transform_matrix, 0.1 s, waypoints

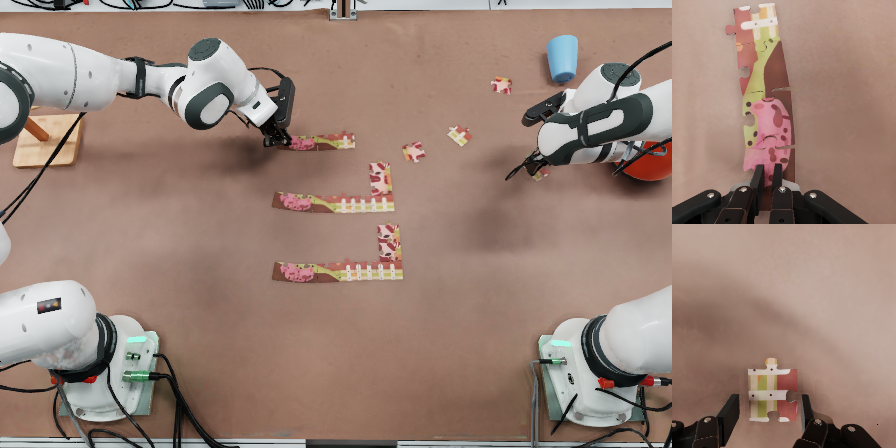R 455 -498 25, 0 0 -100, 52 -86 0, 56. L 540 159 16, -3 -37 -93, -100 9 0, 12. Camera -87 6 1038, 35 2 -94, 1 -100 -2
right matrix: 0.856 0.518 -0.002 0.455 0.518 -0.856 -0.005 -0.498 -0.004 0.003 -1.000 0.025; gripper: 0.056
left matrix: -0.080 -0.996 -0.032 0.540 -0.925 0.086 -0.369 0.159 0.370 0.000 -0.929 0.016; gripper: 0.012

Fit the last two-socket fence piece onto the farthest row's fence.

right matrix: 0.847 0.531 -0.009 0.457 0.531 -0.847 -0.006 -0.498 -0.010 0.000 -1.000 0.018
left matrix: -0.069 -0.997 -0.026 0.538 -0.930 0.074 -0.361 0.160 0.362 -0.001 -0.932 0.012
